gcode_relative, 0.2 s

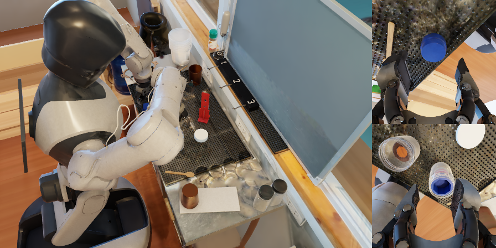R 343 -31 161, 15 13 -98, 61 -79 -1, 50. L 264 185 74, 0 0 -100, -81 -58 0, 66. Camera 106 -749 1082, 22 58 -78, 93 -36 0

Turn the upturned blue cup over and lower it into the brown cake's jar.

T1 G91 G1 X0.0 Y0.0 Z0.0 A0.0 B0.0 C0.0 S49.4
T2 G91 G1 X-0.2 Y0.1 Z-10.6 A0.0 B0.1 C-1.0 S67.5
